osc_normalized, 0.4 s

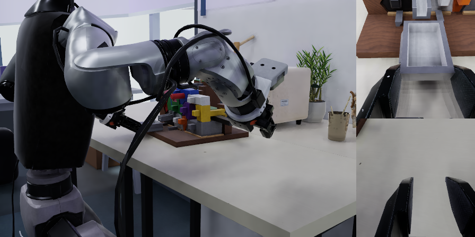R 235 -301 98, 74 34 -59, 26 -94 -22, 34. L 227 133 25, 87 -9 -49, -10 -99 0, 48. Camera -232 -733 236, 55 81 -19, 83 -56 0

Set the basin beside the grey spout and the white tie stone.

[0.000, 0.000, 0.000, 0.000, 0.000, 0.000, 0.18, 0.066, 0.002, -0.001, -0.001, 0.000, 0.022, 0.16]
